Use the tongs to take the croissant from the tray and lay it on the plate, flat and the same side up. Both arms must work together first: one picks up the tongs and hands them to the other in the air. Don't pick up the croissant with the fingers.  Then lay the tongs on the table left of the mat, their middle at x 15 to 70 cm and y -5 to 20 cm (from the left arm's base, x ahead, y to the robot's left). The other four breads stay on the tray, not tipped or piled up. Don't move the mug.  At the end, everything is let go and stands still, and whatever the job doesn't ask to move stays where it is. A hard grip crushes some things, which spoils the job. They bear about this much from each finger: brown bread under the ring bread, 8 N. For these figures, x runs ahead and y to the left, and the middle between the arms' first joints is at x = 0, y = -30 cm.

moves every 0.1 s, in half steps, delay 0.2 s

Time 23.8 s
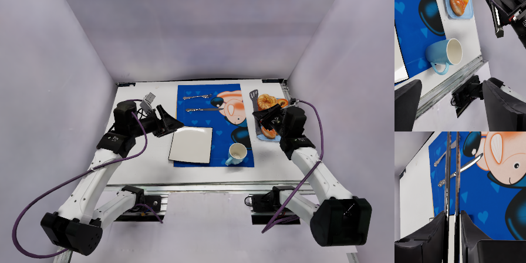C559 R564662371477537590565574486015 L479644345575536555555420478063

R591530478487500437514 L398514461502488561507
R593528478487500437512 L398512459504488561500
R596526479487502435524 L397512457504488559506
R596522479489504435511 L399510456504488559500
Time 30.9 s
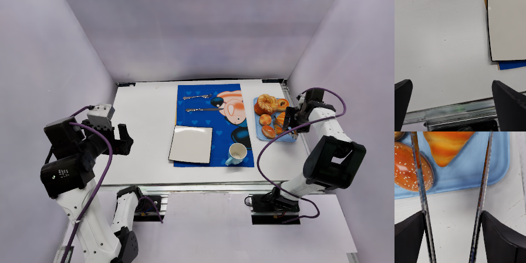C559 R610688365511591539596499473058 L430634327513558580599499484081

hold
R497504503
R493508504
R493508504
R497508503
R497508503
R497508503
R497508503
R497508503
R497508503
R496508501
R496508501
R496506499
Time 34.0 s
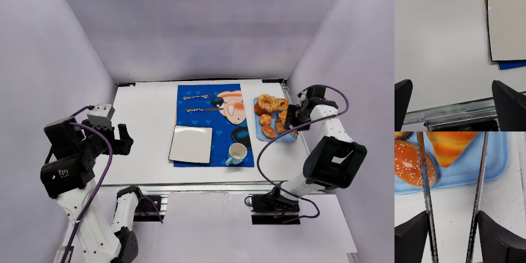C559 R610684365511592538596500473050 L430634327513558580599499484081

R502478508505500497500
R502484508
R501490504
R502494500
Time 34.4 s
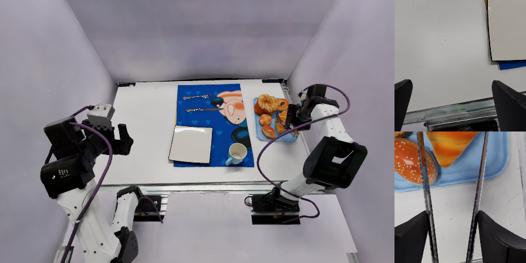C559 R610683365511592538596500473050 L430634327513558580599499484081

R502496500
hold
hold
hold
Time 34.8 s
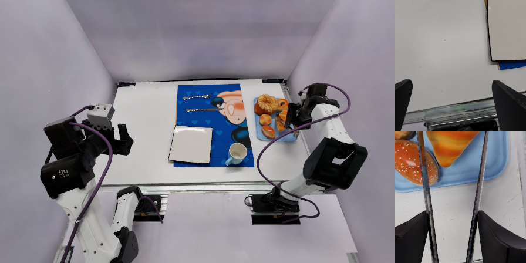C559 R609681365511591539596500473050 L430634327513558580599499484081

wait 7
R500474500
R500446498
R499398496
R499368494
R475382481497494503500
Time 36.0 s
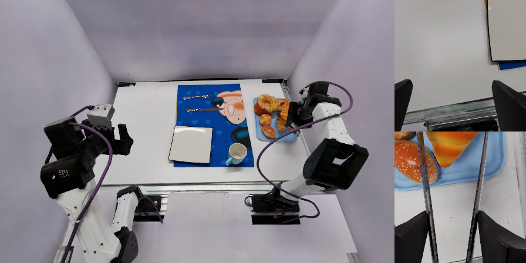C559 R610677366512591540596499473050 L430634327513558580599499484081

R449416467489488505500
R421478453481480507500
R405506449479476507500
R405510455486476503500
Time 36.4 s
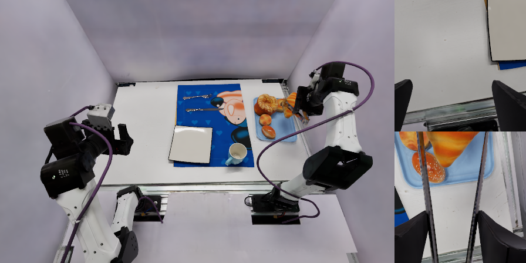C559 R607656367512588546597499476050 L430634327513558580599499484081

R407510456492476502500
R410512460492478502500
R414514465492478502500
R416516469492480500500
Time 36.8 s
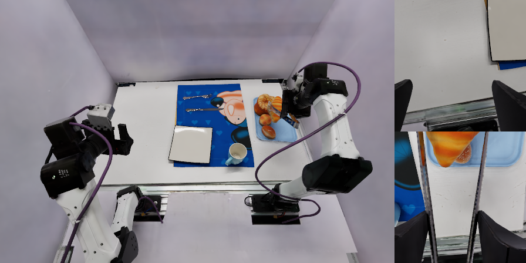C559 R592656362505590544600499491050 L430634327513558580599499484081

R416520469492480500500
R416520467492480500500
R418518466494480499500
R418516468494480499500
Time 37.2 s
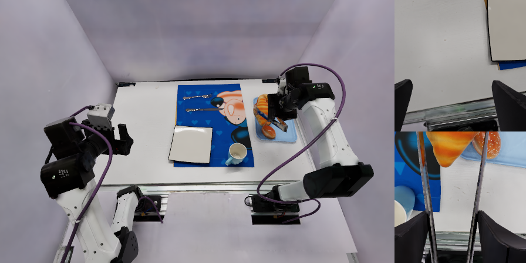C559 R577656359498590543600500505050 L430634327513558580599499484081

R421516470493482498500
R421516472495482497500
R421516472495482497500
R421518472493482498500
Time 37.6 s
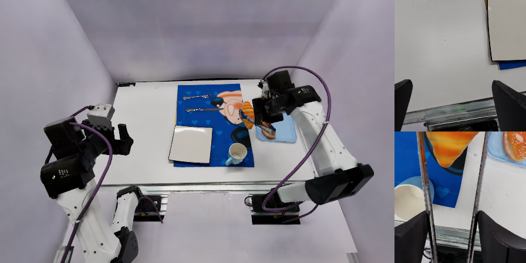C559 R562656355492590543598500518050 L430634327513558580599499484081

R422518473493482498500
R421520478495482497500
R420522482495480495500
R417528487495480495500
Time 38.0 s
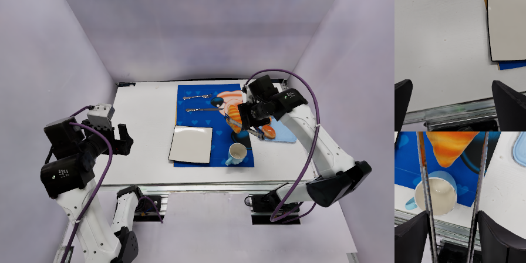C559 R549656350486590541595500531050 L430634327513558580599499484081

R416530491497482497500
R417534495500486498500
R415536498502488500500
R418546499502492500500
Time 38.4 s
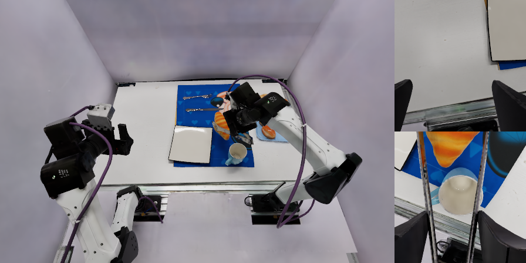C559 R536659345483592536590500543050 L430634327513558580599499484081

R418556499501492498500
R421566498500494498500
R423572496499494496500
R425576495499494496500
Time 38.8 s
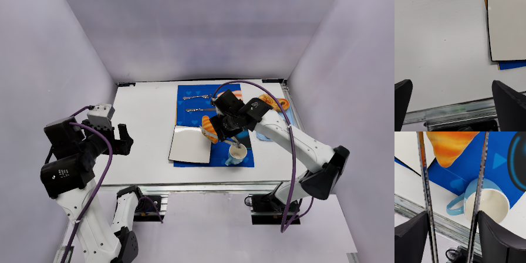C559 R523663343479591536587500550050 L430634327513558580599499484081

R425574495501494496500
R449558500
R455556501501496496500
R462552503
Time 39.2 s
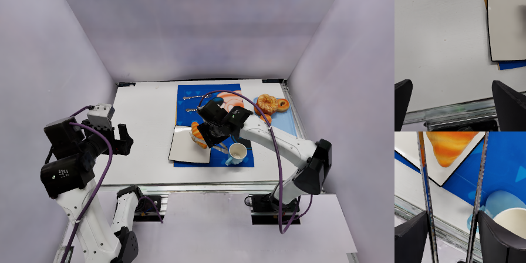C559 R511671340477591534584500555050 L430634327513558580599499484081

R459554502501496496500
R469552499499498494500
R478550501
R486548503499500494500
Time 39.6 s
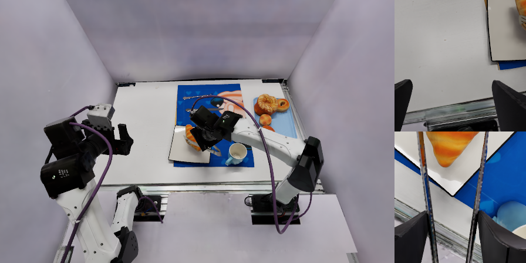C559 R505675339475591534582501557050 L430634327513558580599499484081

R490550502
R492552502499500494500
R496552501499500494500
R499548502499500494500
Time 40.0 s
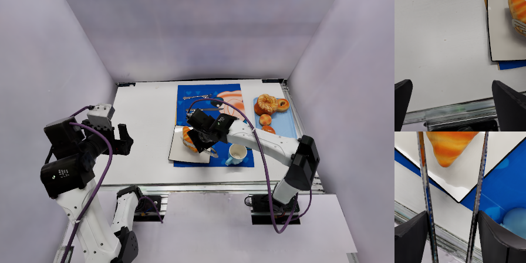C559 R502678339475590534581501558050 L430634327513558580599499484081

R499548504499500494500
R499548504499500494500
R500544502499500494500
R502538501498500492500
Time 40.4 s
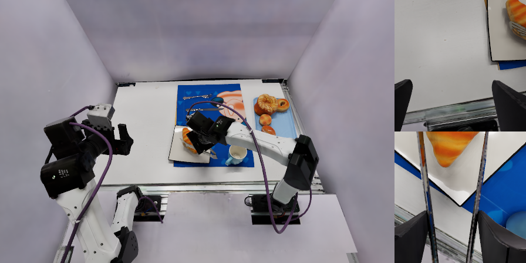C559 R501681339474590534581501558050 L430634327513558580599499484081

R502532501498500492500
R502530501499500494500
R502530501499500494500
R502528501499500494500
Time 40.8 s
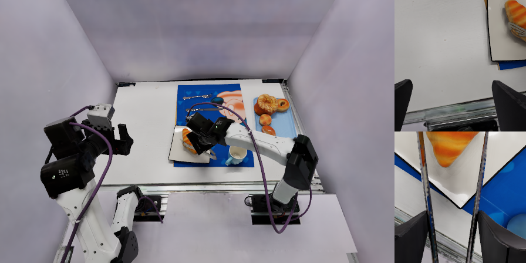C559 R501683339474590534581501558050 L430634327513558580599499484081

R504526501498500492500
R504520501499500494500
R504508499
hold
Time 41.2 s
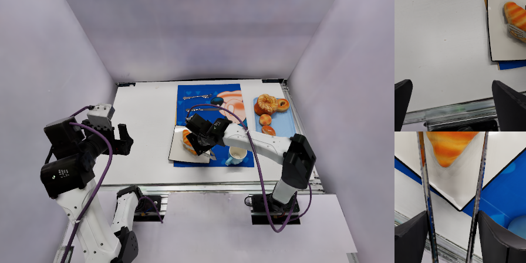C559 R501686339476591533581500558050 L430634327513558580599499484081

R504498499
R504498499
R504496499
R504496499
R504496499
R504496499
R504496499
R504496499
R504496499
R504498499
R502496500
R502496500
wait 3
R502498500500500500514
R502498500500500500505
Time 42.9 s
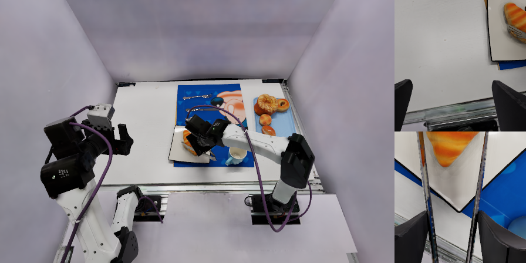C559 R501687339477591533581499558050 L430634327513558580599499484081

hold
R500500500500500500494
hold
hold
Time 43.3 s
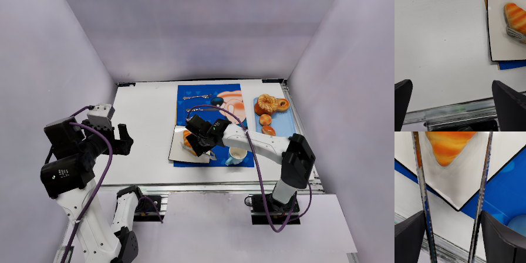C559 R502686339477591534581499558057 L430634327513558580599499484081

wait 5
R502478493500498502500
R507458488503498503500
R515424476506494507500
R517392467509492510500
R489396472514486515500
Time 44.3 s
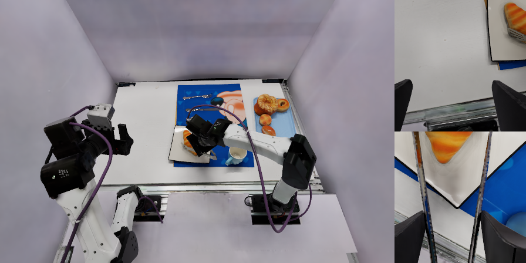C559 R503685338477591534581499558056 L430634327513558580599499484081

R459410483519482520500
R428454499519480520474
R410488511519482518474
R394500523522482522460
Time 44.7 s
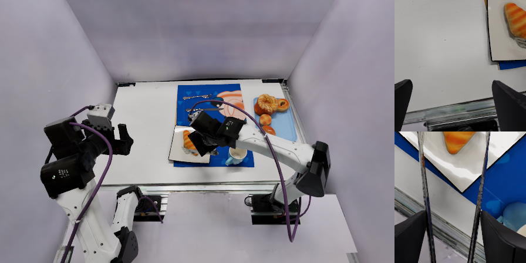C559 R503671334469587538578501562053 L430634327513558580599499484081

R382510530523482525473
R376514532523480525472
R374516530523480527486
R376518530523480525486
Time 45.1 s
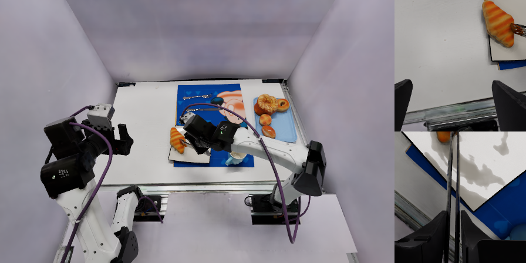C559 R493671335460582542573501568015 L430634327513558580599499484081

R375520528523480525486
R378526525523480525490
R380526524523480525490
R380522524523480527490
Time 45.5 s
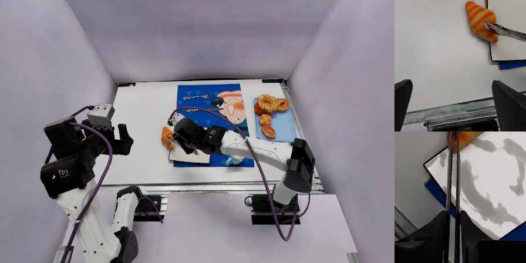C559 R479674338449574545567502574015 L430634327513558580599499484081

R380522523523480527490
R379526521520482524490
R379526519515484521490
R377520517513486520490
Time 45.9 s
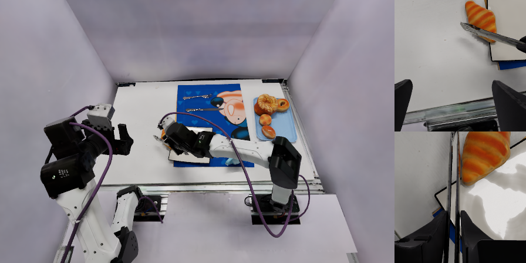C559 R466679341441566546562500579015 L430634327513558580599499484081

R375510518511488522490
R377506517511490522490
R381510516511490522490
R384518513511490520490
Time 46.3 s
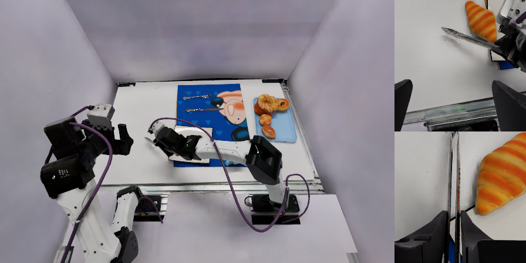C559 R454687343437563546558499581015 L430634327513558580599499484081

R388524512510492518490
R390528514510492516490
R390526514510492516490
R402532513510492516490
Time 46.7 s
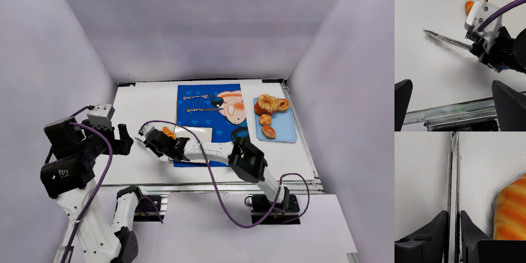C559 R441693345434559546556499583015 L430634327513558580599499484081

R418542509509494512490
R441536504506494509490
R455540501506494507490
R465544498503496503490
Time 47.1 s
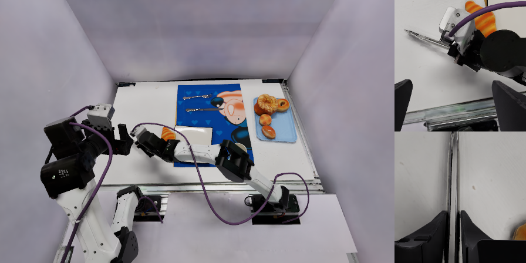C559 R429697348430554546555499584015 L430634327513558580599499484081

R471540499
R473546498
R476550495
R478554495
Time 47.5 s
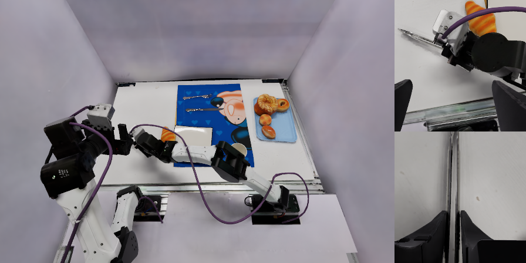C559 R426699349428552547555499584015 L430634327513558580599499484081

R482550494
R484552494
R486554493
R486558493499494496490
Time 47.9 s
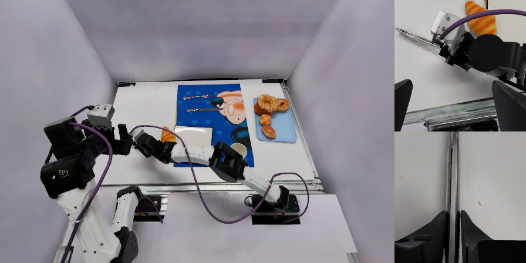C559 R424701349428550547555499584015 L430634327513558580599499484081

R488562493499494496490
R490560492499496496490
R491556490499496494490
R493554489499496494490
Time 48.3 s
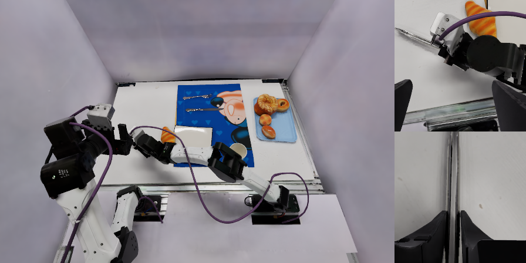C559 R423702350427549548555500584015 L430634327513558580599499484081

R494552491499496494490
R493550489499496494490
R493550489499496494490
R495548489498496492490
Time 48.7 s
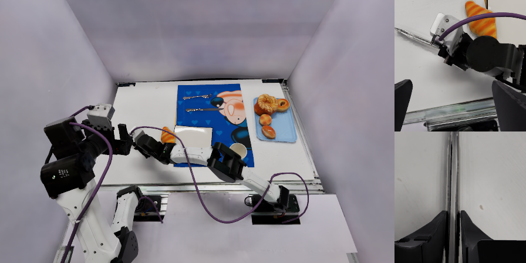C559 R423703350427549548555500584015 L430634327513558580599499484081

R500536490496496493490
R502518491497496495490
R502504493
R502500493
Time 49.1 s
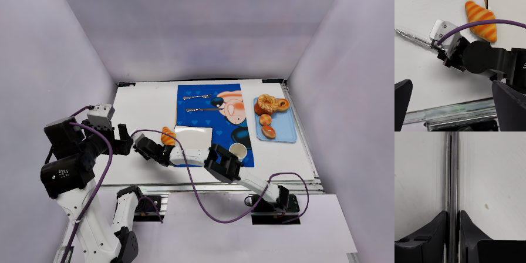C559 R422709349428550548554499584015 L430634327513558580599499484081

R503500495
R503500495
R501498496
R501500496
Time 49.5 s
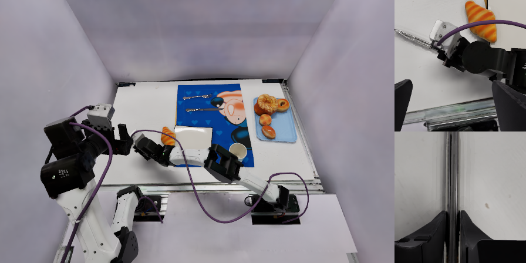C559 R422709349428551547554498584015 L430634327513558580599499484081

R501498496
hold
hold
hold
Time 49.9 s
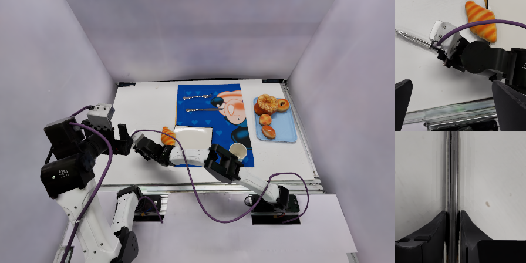C559 R422710349428552547554498584015 L430634327513558580599499484081

R500496498
R500496500
R498496500
R498496500
R500496500
R498496500
R499494502
R498494500500500502515
R498494500500500502515
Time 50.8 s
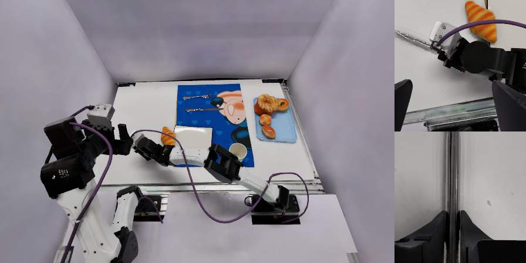C559 R422710349428552546553499585015 L430634327513558580599499484081

R498492500500500502533
R496484507503502505519
R498482511505504505531
R499482513505504505518
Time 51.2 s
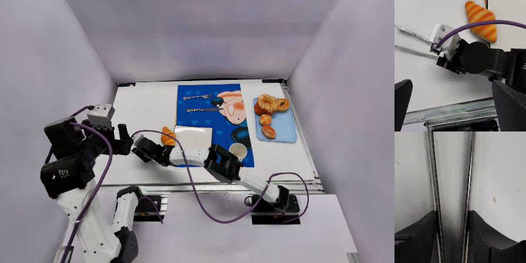C559 R422711347428554543551500586041 L430634327513558580599499484081

R497480513505504505532
R495474514506504507520
R495470514506504507514
R495468514506504507500
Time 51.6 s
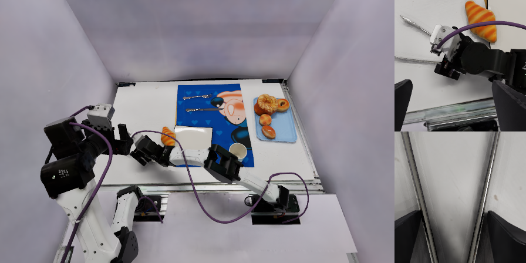C559 R423712347428555543551499586077 L430634327513558580599499484081

R500448510506504507500
R504428507506504507500
R513398501506504507500
R516364498506504509500
R518338496507504511500
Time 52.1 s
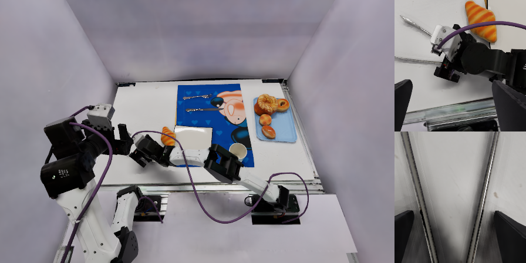C559 R424712346429556543551499586084 L430634327513558580599499484081

R517332494507504511500
R514376497506504509500
R513428501505506505500
R508466506503506503500
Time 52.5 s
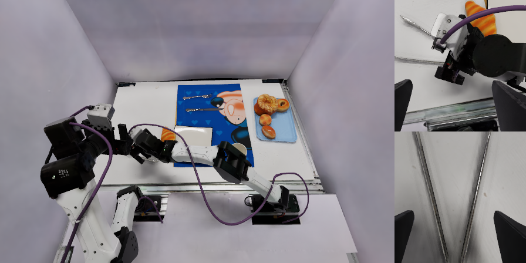C559 R426694345427553543551500586084 L430634327513558580599499484081

R506486507502506500500
R504484509502506501500
R502480510505506503500
R498476511505506505500
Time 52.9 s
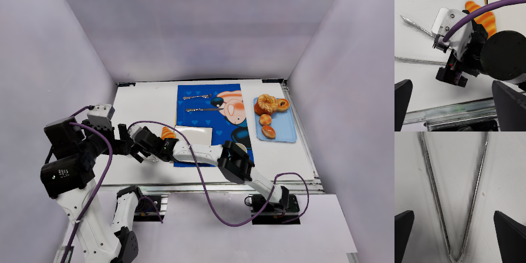C559 R427690344427554543551500586084 L430634327513558580599499484081

R498476509503504505500
R498478507503504505500
R495478503501502506500
R495478503
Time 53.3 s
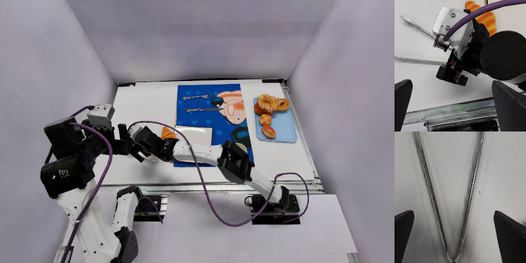C559 R428690345429554545552498585084 L430634327513558580599499484081

R494480501
R494480499
R494482499
R494488499
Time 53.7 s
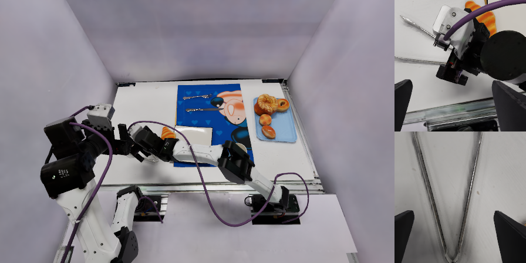C559 R428689345429553546553498585084 L430634327513558580599499484081

R494492499
R496496501
R496498501
hold
